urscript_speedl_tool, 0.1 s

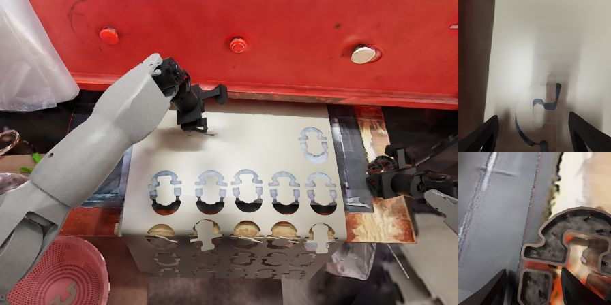R 482 753 305, -13 87 48, 97 1 25, 49. L -26 689 440, 38 92 5, 11 1 -99, 64. Camera 769, 6 89 44, 100 -7 0

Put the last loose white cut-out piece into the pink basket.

speedl(in_tool([0.000, 0.000, 0.000, 0.00, 0.00, 0.00]), a=5) # right
rq_move(112) # right
speedl(in_tool([0.007, 0.003, 0.042, 0.00, 0.00, 0.00]), a=5) # left
rq_move(71) # left
